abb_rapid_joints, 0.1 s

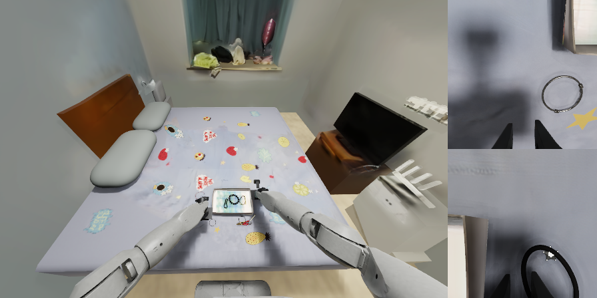R joints -36 -19 69 38 -75 -22 -16, 653 -184 37, 44 3 -90, 4 -100 -1, 15. L joints 18 31 -53 -75 91 47 -48, 473 180 83, 6 0 -100, -2 -100 0, 16. Torso joints -242. Base. Camera 155 62 1022, 71 0 -70, 0 -100 0
T_ROB_R: MoveAbsJ [-35.6,-19.0,69.3,38.1,-74.7,-22.0,-15.9], vmax, fine, tool0;
T_ROB_R: g_MoveTo 15.4;
T_ROB_L: MoveAbsJ [17.9,31.2,-52.8,-74.7,91.0,47.0,-47.9], vmax, fine, tool0;
T_ROB_L: g_MoveTo 16.3;
Set_torso [-241.6];
Set_base [0.0,0.0,0.0];

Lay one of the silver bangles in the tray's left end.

T_ROB_R: MoveAbsJ [-35.5,-19.4,69.0,39.3,-74.7,-22.7,-17.4], vmax, fine, tool0;
T_ROB_R: g_MoveTo 16.5;
T_ROB_L: MoveAbsJ [20.6,30.7,-59.6,-73.2,94.8,43.6,-47.3], vmax, fine, tool0;
T_ROB_L: g_MoveTo 16.2;
